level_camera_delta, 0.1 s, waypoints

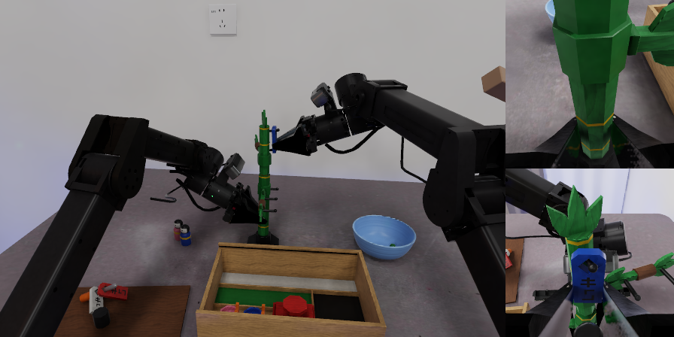R 53 225 689, -91 36 18, 19 -2 98, 24. L 21 404 694, 86 50 -11, -13 0 -99, 24. Camera 478, 0 38 93, 100 0 0

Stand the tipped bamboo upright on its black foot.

R501498501500500499490 L500499500501500500489
